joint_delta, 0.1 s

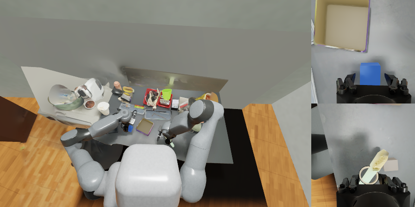R joints 58 76 -131 120 114 -29 8, 295 -177 84, -5 -11 -99, 93 -36 -1, 47. L joints 7 -46 48 -98 24 32 79, 408 172 48, 0 0 -100, -94 35 0, 73. Camera 42 -46 1295, 44 -1 -90, 2 -100 2

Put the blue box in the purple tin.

R498502529478527509501455 L491499522510489501481500
